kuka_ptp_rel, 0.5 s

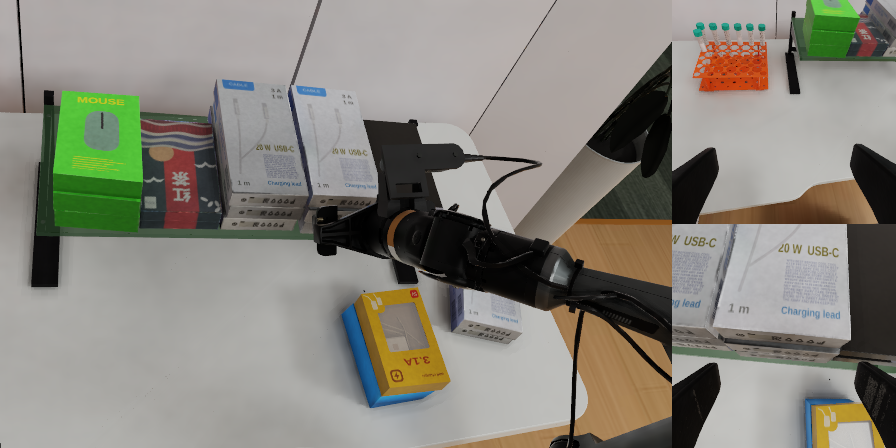R joints 38 84 -53 -47 39 70, 340 -156 209, 67 1 -74, 2 -100 1, 99. L joints -6 1 -28 -1 65 -2, 101 293 267, 84 -13 -53, -12 -99 6, 100. Camera -110 200 859, 52 -38 -76, -25 -92 29

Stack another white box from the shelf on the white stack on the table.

R: PTP_REL {A1 -2.36, A2 2.05, A3 -2.40, A4 1.26, A5 -1.22, A6 -2.97}
R: GRIP(99.8)
